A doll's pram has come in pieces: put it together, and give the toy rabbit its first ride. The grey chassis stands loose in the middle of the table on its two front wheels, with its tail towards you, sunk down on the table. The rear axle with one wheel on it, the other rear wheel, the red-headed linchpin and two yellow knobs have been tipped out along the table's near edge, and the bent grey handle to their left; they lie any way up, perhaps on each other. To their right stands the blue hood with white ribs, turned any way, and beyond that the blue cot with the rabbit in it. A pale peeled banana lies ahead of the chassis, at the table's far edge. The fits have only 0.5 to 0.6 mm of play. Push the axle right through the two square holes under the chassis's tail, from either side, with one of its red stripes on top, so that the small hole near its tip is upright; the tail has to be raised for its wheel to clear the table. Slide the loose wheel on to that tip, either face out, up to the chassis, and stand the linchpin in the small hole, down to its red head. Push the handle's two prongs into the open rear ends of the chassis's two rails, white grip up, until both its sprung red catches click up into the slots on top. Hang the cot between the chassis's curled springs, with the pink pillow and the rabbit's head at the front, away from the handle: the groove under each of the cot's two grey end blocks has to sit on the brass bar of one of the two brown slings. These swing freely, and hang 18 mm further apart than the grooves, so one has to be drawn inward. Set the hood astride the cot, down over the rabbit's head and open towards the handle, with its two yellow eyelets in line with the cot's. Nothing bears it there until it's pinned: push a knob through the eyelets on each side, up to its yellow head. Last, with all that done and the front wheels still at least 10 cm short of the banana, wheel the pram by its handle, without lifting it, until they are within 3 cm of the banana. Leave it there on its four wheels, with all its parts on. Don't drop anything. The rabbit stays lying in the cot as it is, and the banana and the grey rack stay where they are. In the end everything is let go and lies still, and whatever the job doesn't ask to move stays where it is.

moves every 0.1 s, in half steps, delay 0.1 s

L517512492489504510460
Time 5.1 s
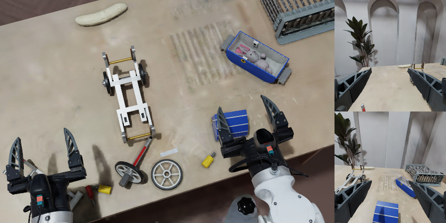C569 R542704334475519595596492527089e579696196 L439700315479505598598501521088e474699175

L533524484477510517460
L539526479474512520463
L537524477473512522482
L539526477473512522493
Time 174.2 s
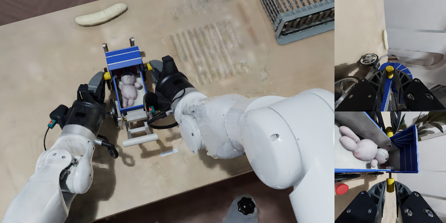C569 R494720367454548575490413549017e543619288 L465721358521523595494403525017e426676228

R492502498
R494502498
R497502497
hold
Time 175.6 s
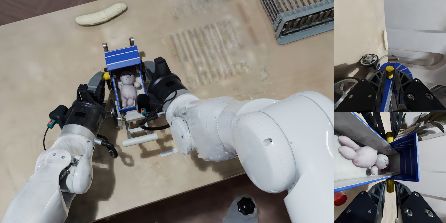C569 R491720366456548576489413548017e540619287 L465721359521523595494403525017e426676228

R498500499500500500514 L500500500500500500514
R498500499500500500512 L500500500500500500512
R500500500500500500508 L500500500500500500508
hold
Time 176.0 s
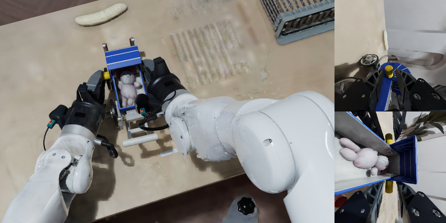C569 R490720366456548576489413548027e540619287 L465721359521523595494403525027e426676228

hold
hold
R513488481 L496494478
R525476461 L492490459
R536462458498506508500 L469494452
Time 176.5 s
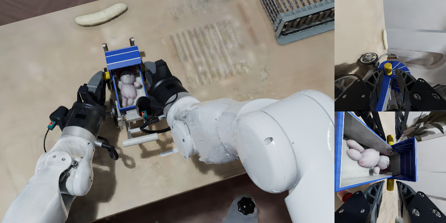C569 R492719363456548576488413548027e541617287 L466720356521523595494403524027e425675226

R541452463493512517500 L452498454
R528466481494510513500 L460500471
R524466486496512514500 L452502479
R530462481492516521500 L439498480
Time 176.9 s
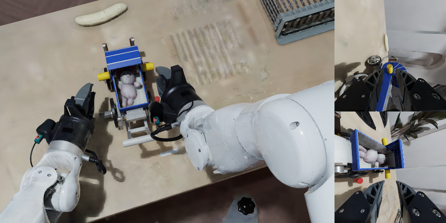C569 R499712357457547577499414552027e546608286 L459719349521523595494403525027e419673219

R529466485493514517500e545472502 L436500483e485494471
R525468484493514517500 L434504482e487496472
R523468477492516523500 L434510476
R518472480495512517500 L439510480
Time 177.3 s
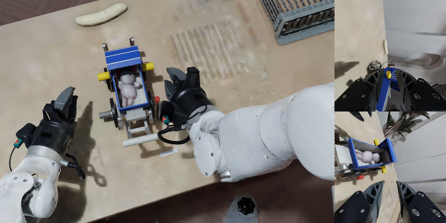C569 R505706353459545579517418555027e554603287 L448718346522523595494403524027e416672214

R515474475493514519540 L463502490
R515472469489520526540 L489502495
R512472464490522528540 L498498499
R508474463490522528529
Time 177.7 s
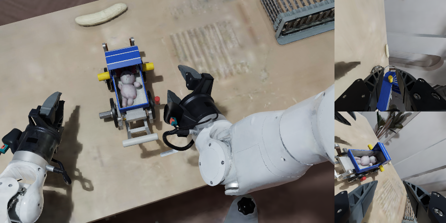C569 R508701347463544582537426557067e561599286 L442719344521523595494403525027e414670212

R501480459488520528516
R499482458488520528505
R495486457488520528500
R491490456490520528500
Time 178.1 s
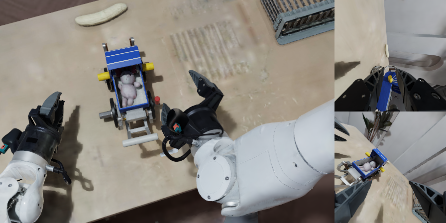C569 R509697339467543584559440554088e567599287 L442719344521523595494403525027e414670212

R488496453488520528500e520526511
R484500450487520525500e513528512
R480502449488520528500
R475504448488520528500
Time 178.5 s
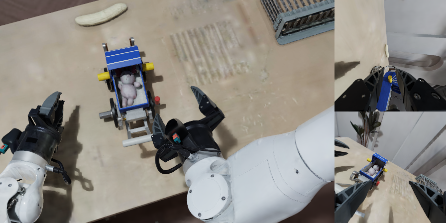C569 R507695330472543586578458547088e569603289 L442719344521523595494403525027e414670212

R469512444486520527500
R461514444488518528500
R457520445489518524500e435522501
R459522452490514520500e429514495
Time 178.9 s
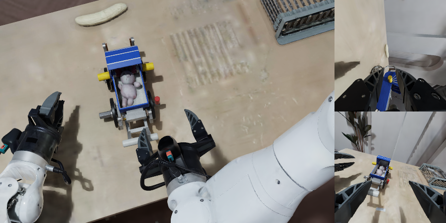C569 R502697320477545586591479535088e564610291 L442719344521523595494403525027e414670212

R461514461493510517500
R473514470494510513500
R476512475495506511500
R480510480496504507500e461496490
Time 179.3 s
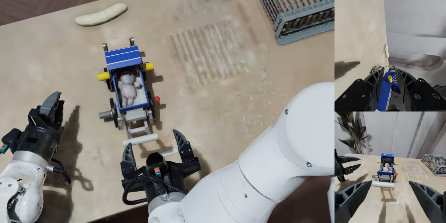C569 R495700312479546586596491528088e553613290 L442719344521523595494403525027e414670212

R483508485497504505500e460488487
R484500491501502504500
R489502493500504506500
R490504491498504506500
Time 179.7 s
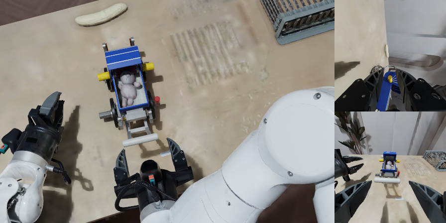C569 R492702309479547586597496525088e547613288 L442719344521523595494403525027e414670212

R489504489499504504500
R489504489499504504500e473490486
R491502494e482488491
R498496501
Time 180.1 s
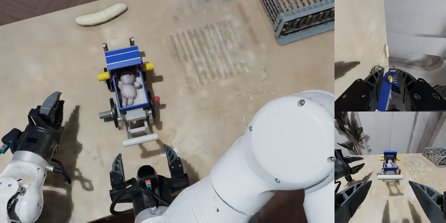C569 R490703307480548586597500522088e543613287 L442719344521523595494403525027e414670212

R501496502
R499498502
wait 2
R497508518
R494514529500498500500
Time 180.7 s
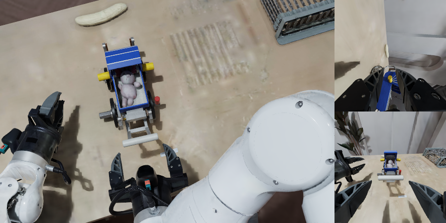C569 R490703308480547586597500523088e543613287 L442719344521523595494403525027e414670212

R499516529
R500514523
R499514520
R500512516
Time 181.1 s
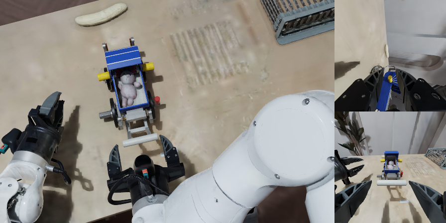C569 R488705313479547586597500524088e545615288 L442719344521523595494403525027e414670212

R501510513
R500508508
R499508510e498498499
R499508512e498498499
